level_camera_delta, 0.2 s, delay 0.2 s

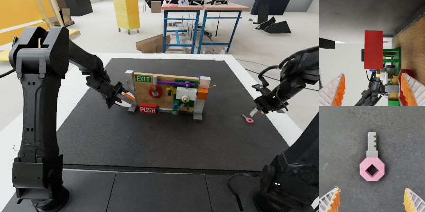R 429 419 449, -6 96 26, 94 -3 33, 55. L -131 395 500, 87 47 -17, 19 1 98, 46. Camera 487, 0 65 76, 100 0 0

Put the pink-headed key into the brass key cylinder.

R499526510501500500499 L500500500500500500501
